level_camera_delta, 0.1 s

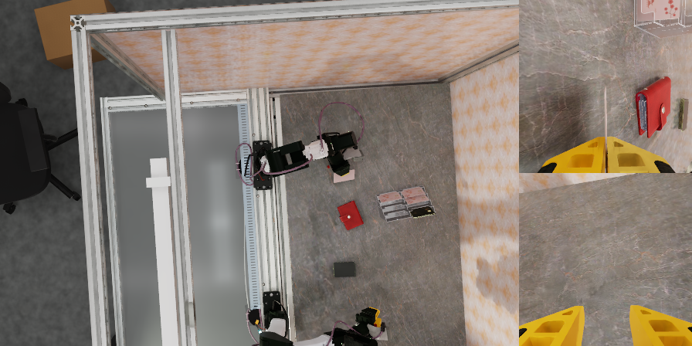R 480 1838 -547, 74 59 32, 21 25 -95, 31. L 378 1948 -6, 47 63 -61, 14 -74 -65, 0. Camera 2000, 2 100 0, 100 -2 0

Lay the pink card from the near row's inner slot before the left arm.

R500500500500500500501 L501502500500500500499
